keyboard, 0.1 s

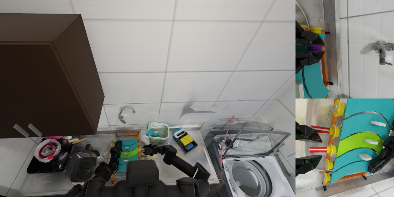R 2 1285 547, -59 75 31, -8 -43 90, 33. L -247 1269 618, 8 26 96, 100 0 -8, 13. Camera 1352, 2 72 70, 100 -3 0

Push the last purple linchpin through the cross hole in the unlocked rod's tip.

R> a4 f7 w3 L> a1 r7 w1 x13
